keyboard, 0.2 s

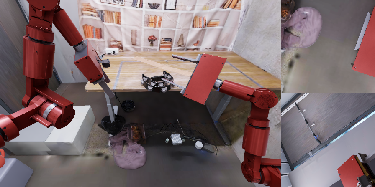R 119 231 448, -79 -1 62, -40 78 -49, 94. L -127 284 394, 31 94 12, 34 1 -94, 94. Base. Head 0 39. Camera 512, 0 63 78, 100 0 0

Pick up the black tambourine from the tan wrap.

R> x1 B 8 -5 -0.1
